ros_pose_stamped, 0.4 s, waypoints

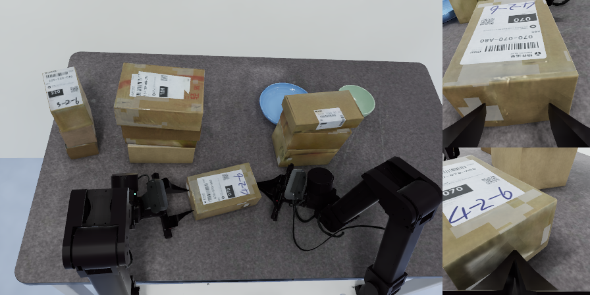R 308 -48 40, 44 84 -32, 89 -44 8, 0. L 265 154 39, 28 -87 -40, -95 -21 -22, 55. Camera -116 189 911, 53 -14 -84, -8 -99 11
right_pose: {position: {x: 0.3080, y: -0.0476, z: 0.0398}, orientation: {x: -0.678, y: -0.450, z: -0.511, w: 0.278}}
right_gripper: {position: 0.0000}
left_pose: {position: {x: 0.2652, y: 0.1543, z: 0.0389}, orientation: {x: 0.612, y: -0.570, z: 0.478, w: 0.268}}
left_gripper: {position: 0.0548}

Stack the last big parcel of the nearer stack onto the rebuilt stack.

right_pose: {position: {x: 0.3027, y: -0.0397, z: 0.0455}, orientation: {x: -0.679, y: -0.449, z: -0.510, w: 0.278}}
left_pose: {position: {x: 0.2688, y: 0.1491, z: 0.0476}, orientation: {x: 0.603, y: -0.572, z: 0.490, w: 0.265}}
left_gripper: {position: 0.0537}
